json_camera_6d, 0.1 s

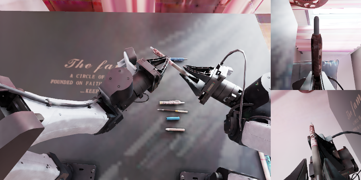R 147 -53 441, -80 -52 29, -23 72 65, 21. L 88 -87 460, 72 -63 30, -1 -44 -90, 9. Camera 557, -3 -42 -91
{"right": {"position": [0.147, -0.053, 0.441], "rotation": [0.551, -0.453, 0.701, -0.231, 0.724, 0.650], "gripper": 0.021}, "left": {"position": [0.088, -0.087, 0.460], "rotation": [-0.696, -0.641, 0.324, -0.013, -0.440, -0.898], "gripper": 0.009}}

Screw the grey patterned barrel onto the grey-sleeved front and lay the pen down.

{"right": {"position": [0.153, -0.037, 0.440], "rotation": [0.632, -0.570, 0.525, -0.060, 0.640, 0.766], "gripper": 0.022}, "left": {"position": [0.039, -0.096, 0.475], "rotation": [-0.800, -0.537, 0.270, 0.084, -0.545, -0.834], "gripper": 0.000}}
